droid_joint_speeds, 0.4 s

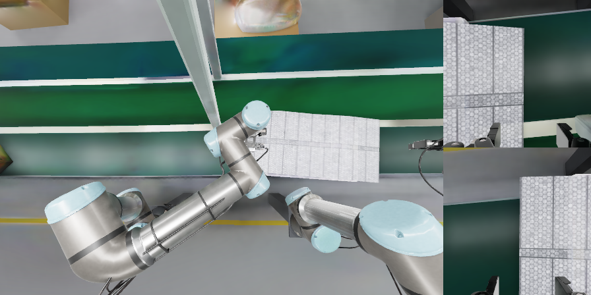R joints 29 -84 99 -105 -90 -56, 369 -781 220, 0 1 -100, 9 100 1, 60. L joints 31 -72 84 -102 -90 -53, 436 -69 220, 0 1 -100, 9 100 1, 60. Camera 306 2 985, 9 5 -99, -1 -100 -5

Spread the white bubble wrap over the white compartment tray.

[0.00, -0.01, -0.08, 0.09, 0.00, 0.00, 0.32, 0.00, -0.01, -0.08, 0.08, 0.00, 0.00, 0.31]
